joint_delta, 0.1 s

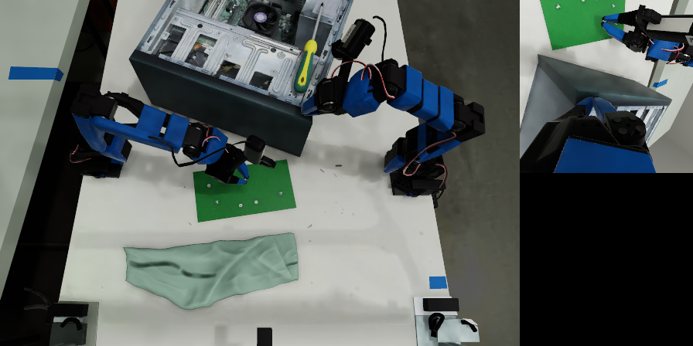R joints 12 -20 -1 71 18, 35 -66 183, 8 65 -76, -15 76 63, 0. L joints 8 12 10 36 78, -39 22 57, -7 -53 -84, -92 37 -16, 5. Camera -266 5 678, 34 -2 -94, 5 -100 4

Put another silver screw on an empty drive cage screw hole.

R506515504505500500 L458396415658501495
